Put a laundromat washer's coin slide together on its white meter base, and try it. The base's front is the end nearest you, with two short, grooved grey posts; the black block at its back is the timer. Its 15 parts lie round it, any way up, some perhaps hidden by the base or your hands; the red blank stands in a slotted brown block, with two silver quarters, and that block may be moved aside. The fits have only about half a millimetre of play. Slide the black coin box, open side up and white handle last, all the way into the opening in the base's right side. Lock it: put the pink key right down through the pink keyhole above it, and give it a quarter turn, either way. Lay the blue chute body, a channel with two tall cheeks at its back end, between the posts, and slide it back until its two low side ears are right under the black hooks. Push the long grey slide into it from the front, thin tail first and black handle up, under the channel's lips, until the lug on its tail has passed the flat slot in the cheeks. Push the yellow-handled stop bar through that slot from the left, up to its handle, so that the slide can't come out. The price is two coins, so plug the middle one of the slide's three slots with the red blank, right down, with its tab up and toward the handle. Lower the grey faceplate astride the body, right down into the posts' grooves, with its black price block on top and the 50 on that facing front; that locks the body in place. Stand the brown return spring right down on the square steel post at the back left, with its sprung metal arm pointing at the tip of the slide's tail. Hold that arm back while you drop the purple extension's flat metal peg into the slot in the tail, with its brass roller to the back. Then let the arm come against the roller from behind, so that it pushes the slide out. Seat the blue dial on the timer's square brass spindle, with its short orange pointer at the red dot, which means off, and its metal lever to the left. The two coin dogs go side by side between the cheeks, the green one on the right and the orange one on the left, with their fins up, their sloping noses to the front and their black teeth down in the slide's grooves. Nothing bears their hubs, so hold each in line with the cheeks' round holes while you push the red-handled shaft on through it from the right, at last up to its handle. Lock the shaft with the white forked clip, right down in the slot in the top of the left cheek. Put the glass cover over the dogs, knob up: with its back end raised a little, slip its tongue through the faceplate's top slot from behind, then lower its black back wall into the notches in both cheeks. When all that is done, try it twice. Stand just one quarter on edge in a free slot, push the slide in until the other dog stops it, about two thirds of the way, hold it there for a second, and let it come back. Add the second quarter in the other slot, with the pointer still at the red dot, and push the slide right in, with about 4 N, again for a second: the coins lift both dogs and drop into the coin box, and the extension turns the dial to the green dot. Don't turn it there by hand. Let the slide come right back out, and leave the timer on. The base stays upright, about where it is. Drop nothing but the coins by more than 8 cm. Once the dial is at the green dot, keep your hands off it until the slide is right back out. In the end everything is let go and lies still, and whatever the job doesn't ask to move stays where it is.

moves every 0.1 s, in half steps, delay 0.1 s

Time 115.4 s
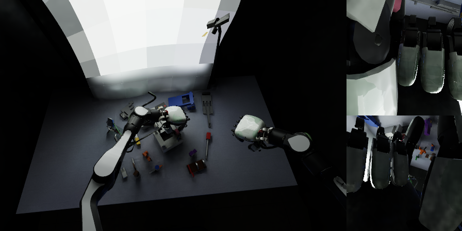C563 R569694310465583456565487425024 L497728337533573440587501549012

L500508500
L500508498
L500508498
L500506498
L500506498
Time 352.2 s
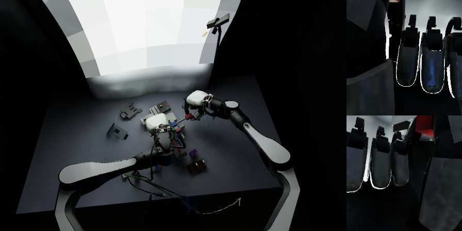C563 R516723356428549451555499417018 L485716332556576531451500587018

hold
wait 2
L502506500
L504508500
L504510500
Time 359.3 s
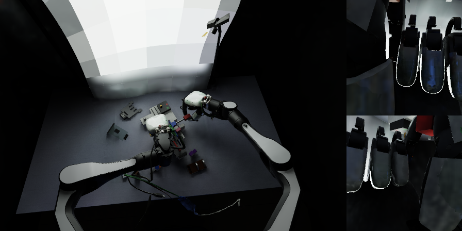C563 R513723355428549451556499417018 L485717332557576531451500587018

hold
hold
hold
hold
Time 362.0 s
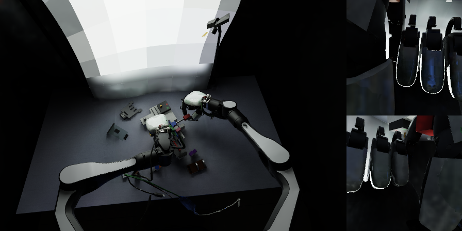C563 R513723355428549450557499418018 L485717332557576531452500588018

R500508494 L498494502
R496502496 L498496502
R494498498 L498496502
R494498498 L498496502
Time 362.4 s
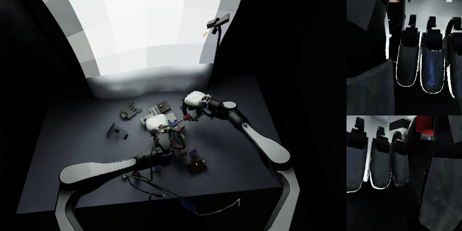C563 R513723355428549450556498417018 L485717332557576531452500588018

R494500498 L498496502
R494500498 L498496502
R494500498 L498496502
R494500498 L498496502
R494500498
R496500498
R496500498
R496500498
R496500498
hold
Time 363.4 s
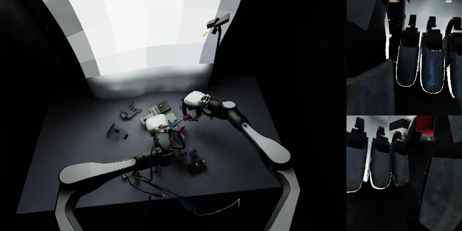C563 R513723355429549450556498417018 L485717332557576531452501587018

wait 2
R500502500
R502504500
R506506500
R512508503496500502500
R512506503
R510506503
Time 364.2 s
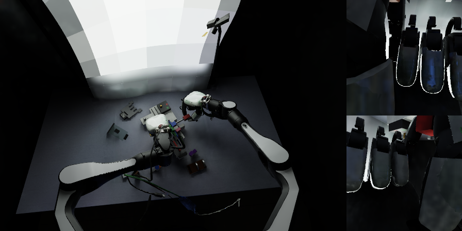C563 R513724355428547449556498417018 L485717332557576531451501587018

R510504503
R512504503
R512504503
R510504503
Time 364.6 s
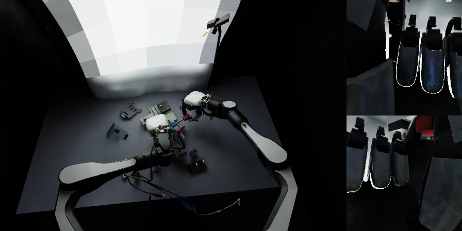C563 R513724355428547449557498418018 L485717332557576531451501587018

R510502503
R510502503
R508502503
R508502501
R508502503
R506500502
R506500502
R506500502
R506500502
R506500502
R504500502
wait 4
R500496502 L500500500
R496492502 L502498498
R494498498 L502500496
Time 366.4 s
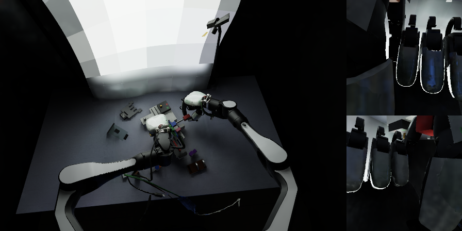C563 R513723355428547449557497418018 L485717332557576531452501587018

R493504493 L505504492
R499504494 L504506494
R502500496 L502508496
R500498498 L500508498
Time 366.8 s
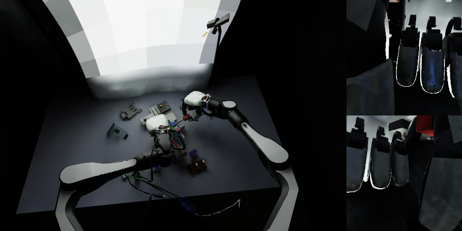C563 R513723355428548449557498418018 L485717332557576532451500587018

R496496498 L500510500
R494494498 L498510500
R494496498 L498510502
R494496498 L494506505
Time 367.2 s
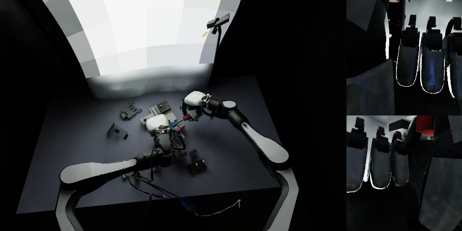C563 R513723355428548449556497417018 L485717332557576532451500587018

R492496497 L491502507500498500500
R492498497 L496502506
R490500499 L500500502500500500500
R492498499 L498498502
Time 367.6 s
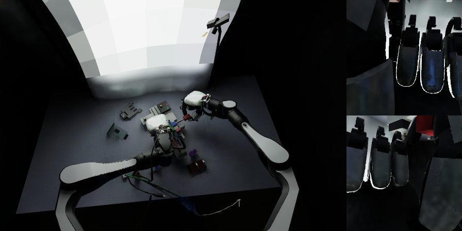C563 R513723355428548449557497418018 L485717332557576531451500587018

R492498499 L498496502
R492500499 L500496500
R492502499 L500494498
R492504497 L502496496
R492506495 L505500492
R494506496 L504504496
R495506494 L502506500
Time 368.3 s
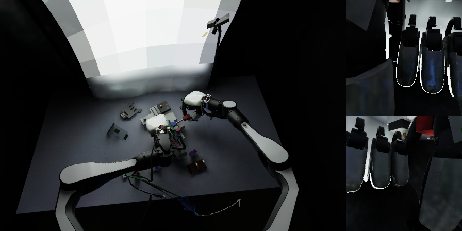C563 R513723355428547449557498418018 L485717332556576532451500587018

R491500493 L500506500
R486494495 L500506500
R486496495 L500506500
R488498495 L500506500
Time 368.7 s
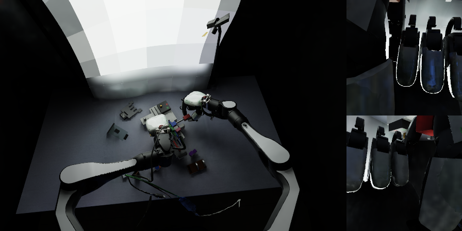C563 R513723354428548450556497417018 L485717332556576532451500587018

R488498495 L500506500
R488498495 L500506500
R488498495 L500506500
R488498495 L500506500
R488498495 L500506500
R488498495 L500506500
R490500495 L500506500
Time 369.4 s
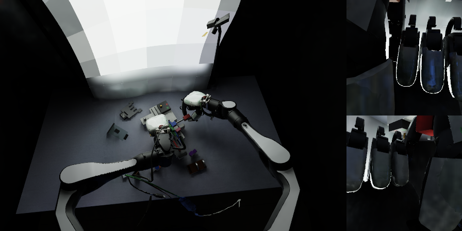C563 R513723354428548450556497417018 L485717332556576532451500587018

R490500497 L500506500
R490498497 L500506500
R492498497 L500506500
R492500497 L500506500
R492500497 L500506500
R492500497 L500506500
R494500498 L500506500
R494500498 L500506500
R494500498 L500506500
R494500498 L500506500
R494500498 L500506500
R494500498 L500506500
R494500498 L500506500
R494500498 L500506500
R494498498 L500506500
R494498498 L500506500
R502504500 L500508500
R510508501498498502500 L498510502
R504508498 L500512500
R500508496 L500512498
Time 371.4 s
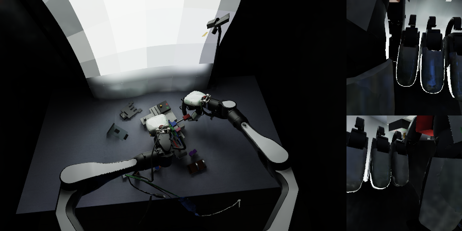C563 R513723355428548449557498418018 L485717332556576532451499587018

R506506497 L502508496
R510504497 L504504494
R508502497 L502502496
R506500499 L500500496
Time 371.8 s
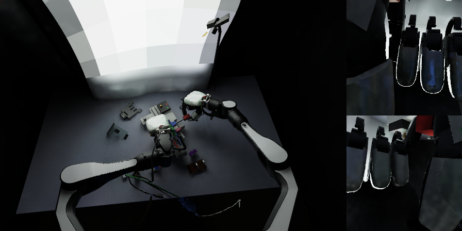C563 R513723355428547449557498418018 L485717332556576533451499587018

R506498499 L500498496
R504496498 L500496496
R504496498 L500496500
R506498500 L498496504
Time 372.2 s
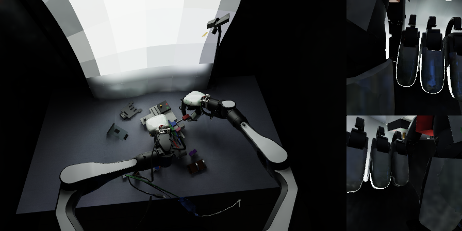C563 R509723353428545447558497419018 L485717332556576532451500587018

R523500510 L498498506
R523500512 L496500504
R523500512 L498504504
R523500512502504496500 L500508502
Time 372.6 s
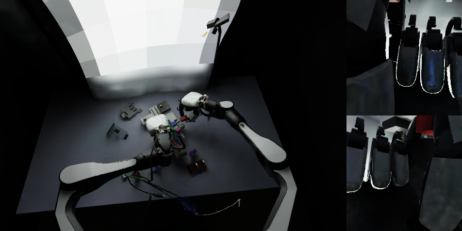C563 R509723353428545447558497419018 L485717332557576531451500587018

R523502512502504496500 L500508502
R523502512502504496500 L498510504
R521504510 L496512502
R520508506 L496512500
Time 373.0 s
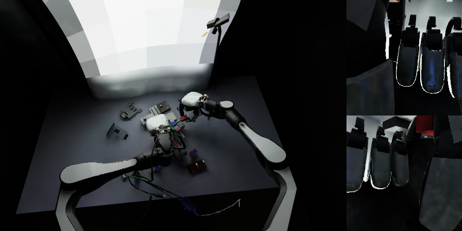C563 R509723353428545447558497419018 L485717332557576532451500587018

R518508503 L496506500
R518506501 L496500498
R518506501 L496500498
R514502501
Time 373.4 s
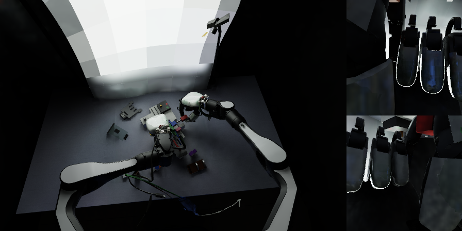C563 R509723353427545448557498418018 L485717332557576532451500587018

R510498503
R510498503
R512500503
R512500503
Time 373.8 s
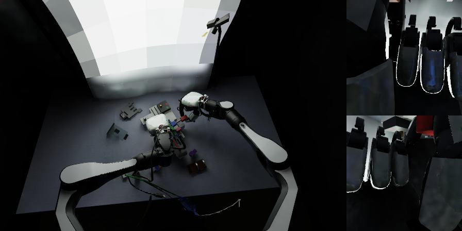C563 R509723353428545448557497418018 L485717332557576532451500587018

R512500503
R512500503
R512500503
R510500503
R510500503
R508502503
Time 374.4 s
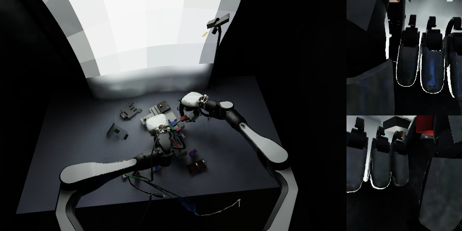C563 R509723353428546448557497418018 L485717332557576532451500587018

R508500503
R506500502
R506500502
R506500502
R506500502
R506500502
R504500502
R504500502
R504500502
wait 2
R500500500
R496500498
R500504500500500500500
R502508500498498502500
R500508500
R500508500
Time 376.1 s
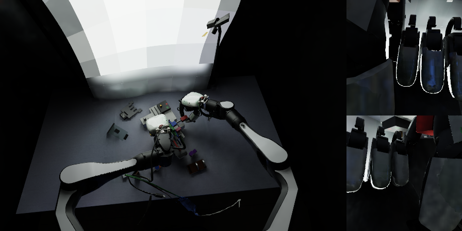C563 R509723353428545447558497419018 L485717332557576532451500587018

R498506500
R498506500
R498504500
R498506500
R498504500
R498504500
hold
R498502500498500502500 L504498498
L510496497
